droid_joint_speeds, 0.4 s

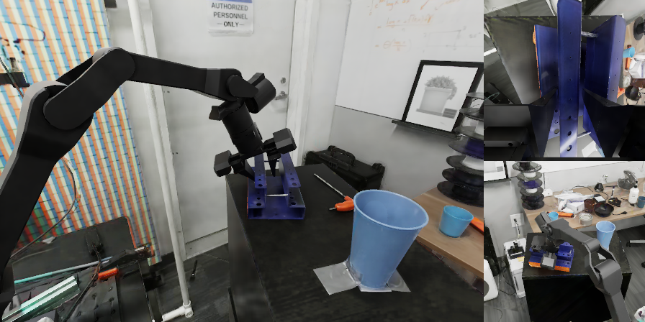R joints 15 126 113 -53 8 -47, 512 115 59, 43 -3 -90, 79 -48 39, 39. Camera 227 -304 337, 43 80 -43, 88 -48 -1

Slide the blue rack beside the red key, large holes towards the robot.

[-0.44, -0.29, -0.46, 0.15, -0.96, -0.18, 0.55]
